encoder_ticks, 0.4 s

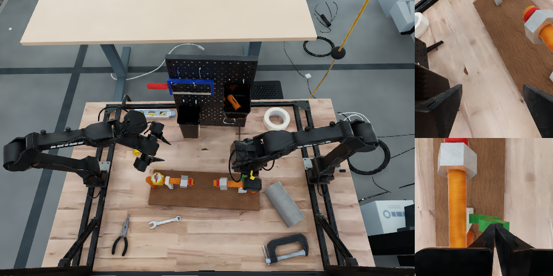R joints 3 86 69 -58 1 6, -13 -148 147, 1 25 -97, 100 -6 0, 0. L joints 21 62 42 -27 16 46, 60 156 167, -3 -70 -71, -85 40 -36, 61. Camera -314 -31 1029, 45 2 -89, 0 -100 -3
2079,3026,2830,1389,2061,2122,0,2284,2750,2523,1746,2229,2574,61

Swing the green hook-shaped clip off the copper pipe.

2079,3026,2830,1389,2061,2122,0,2345,2733,2508,1699,2263,2730,62
